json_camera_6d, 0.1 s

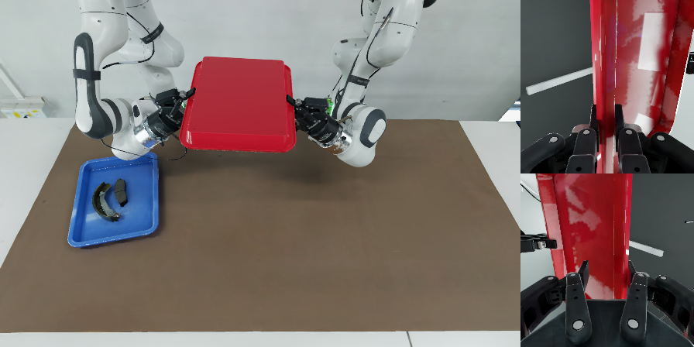R -153 -189 749, 80 -34 -49, -60 -47 -65, 48. L 68 -179 746, -75 -38 -54, -66 44 62, 15. Camera 861, 2 -59 -80
{"right": {"position": [-0.153, -0.189, 0.749], "rotation": [0.005, -0.816, 0.578, -0.595, -0.466, -0.654], "gripper": 0.048}, "left": {"position": [0.068, -0.179, 0.746], "rotation": [-0.002, -0.816, 0.578, -0.656, 0.438, 0.615], "gripper": 0.015}}

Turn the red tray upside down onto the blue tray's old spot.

{"right": {"position": [-0.157, -0.186, 0.746], "rotation": [0.005, -0.810, 0.587, -0.600, -0.472, -0.646], "gripper": 0.088}, "left": {"position": [0.071, -0.176, 0.744], "rotation": [0.000, -0.811, 0.585, -0.662, 0.439, 0.607], "gripper": 0.000}}
